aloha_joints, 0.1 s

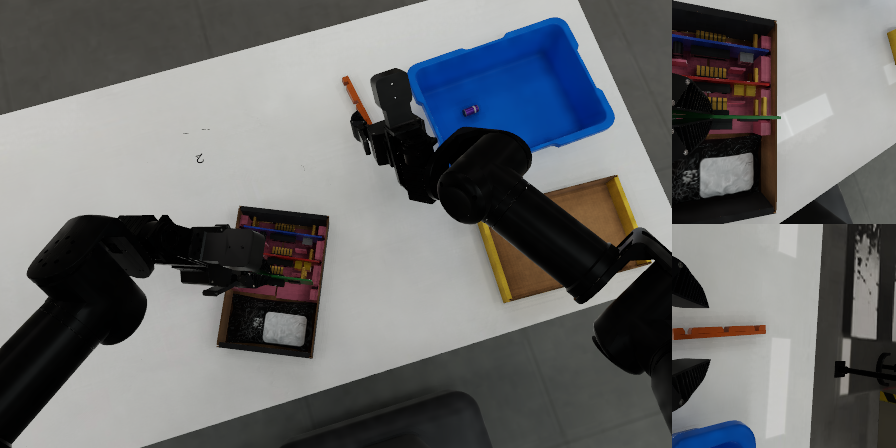R joints -32 -22 41 -78 -56 37 -31, 601 -146 73, 71 6 -71, 9 -100 0, 42. L joints -59 49 -84 -94 10 10 -61, 381 109 106, -20 -46 -86, -91 41 -1, 3. Camera 209 37 1024, 23 -7 -97, -29 -96 0
[-1.021, 0.858, -1.460, -1.649, 0.171, 0.179, -1.062, 0.03, -0.551, -0.388, 0.713, -1.354, -0.979, 0.647, -0.548, 0.44]

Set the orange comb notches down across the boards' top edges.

[-1.012, 0.848, -1.466, -1.625, 0.167, 0.162, -1.057, 0.00, -0.551, -0.388, 0.713, -1.354, -0.979, 0.647, -0.548, 0.44]
